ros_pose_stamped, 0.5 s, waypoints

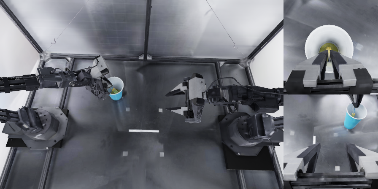R 50 -81 275, 10 81 -58, 99 -1 16, 43. L 183 164 137, 32 -52 -79, -86 -52 0, 3. Camera -185 23 839, 42 -1 -91, 3 -100 2
right_pose: {position: {x: 0.0496, y: -0.0805, z: 0.2748}, orientation: {x: -0.604, y: -0.651, z: -0.372, w: 0.270}}
right_gripper: {position: 0.0433}
left_pose: {position: {x: 0.1832, y: 0.1644, z: 0.1365}, orientation: {x: 0.825, y: -0.466, z: 0.280, w: 0.157}}
left_gripper: {position: 0.0035}

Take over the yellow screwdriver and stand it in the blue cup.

right_pose: {position: {x: 0.0495, y: -0.0806, z: 0.2749}, orientation: {x: -0.604, y: -0.651, z: -0.372, w: 0.271}}
right_gripper: {position: 0.0445}
left_pose: {position: {x: 0.1809, y: 0.1679, z: 0.1314}, orientation: {x: 0.828, y: -0.465, z: 0.273, w: 0.153}}
left_gripper: {position: 0.0000}
